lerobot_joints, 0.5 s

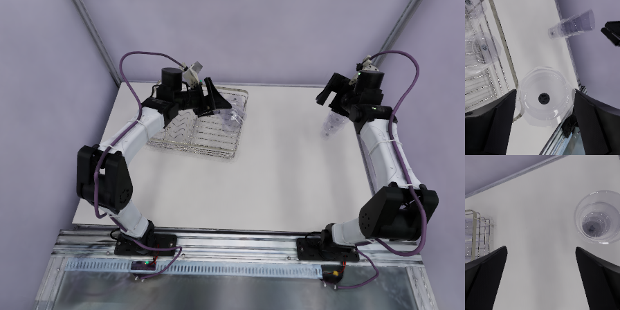R joints -4 83 77 -26 -5 21, 431 -305 261, 85 3 -52, -18 -92 -34, 89. L joints -16 96 78 -11 38 -36, 406 61 248, 49 -79 -37, -32 -56 76, 68. Camera -150 14 889, 50 1 -87, 3 -100 1
{"right_j1.pos": -4.1, "right_j2.pos": 83.5, "right_j3.pos": 77.2, "right_j4.pos": -25.6, "right_j5.pos": -4.6, "right_j6.pos": 20.5, "right_grip.pos": 99, "left_j1.pos": -16.0, "left_j2.pos": 95.8, "left_j3.pos": 78.2, "left_j4.pos": -10.6, "left_j5.pos": 38.3, "left_j6.pos": -36.3, "left_grip.pos": 76}

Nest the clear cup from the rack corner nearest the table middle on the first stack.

{"right_j1.pos": 16.9, "right_j2.pos": 72.0, "right_j3.pos": 52.7, "right_j4.pos": 7.2, "right_j5.pos": -13.8, "right_j6.pos": 75.1, "right_grip.pos": 100, "left_j1.pos": -22.4, "left_j2.pos": 87.8, "left_j3.pos": 56.1, "left_j4.pos": 30.6, "left_j5.pos": 20.3, "left_j6.pos": -89.7, "left_grip.pos": 55}
